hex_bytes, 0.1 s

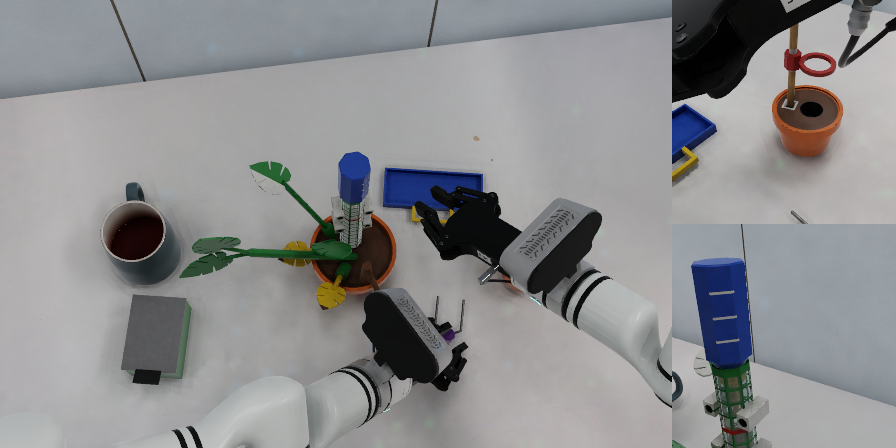R 108 890 362, -64 42 65, 72 2 70, 21. L 135 993 229, 57 70 43, 59 1 -81, 24. Camera 1030, 0 94 35, 100 0 0

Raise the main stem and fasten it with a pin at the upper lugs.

800800800800800800A9A7E67DE8228008008009E7
